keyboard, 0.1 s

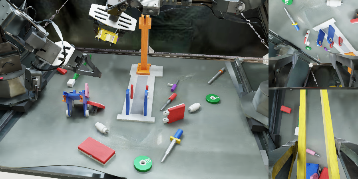R -100 347 850, -32 74 60, 93 37 4, 48. L -115 352 600, 63 74 24, -60 26 75, 62. Camera 587, 0 56 83, 100 0 0

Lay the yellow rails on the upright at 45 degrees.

R> d8 r13 s24 k7 e2 j4 x44 L> d12 f5 s6 i5 e5 l1 z2
